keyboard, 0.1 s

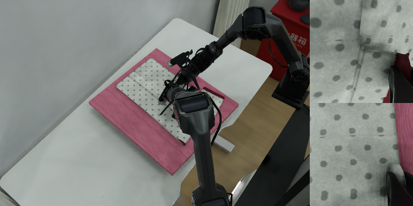R 112 1129 881, -25 91 33, 73 -5 68, 12. L 128 1103 728, 32 88 36, 54 -48 69, 11. Camera 1222, -1 83 56, 100 1 0

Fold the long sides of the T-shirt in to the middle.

R> x12 L> x11
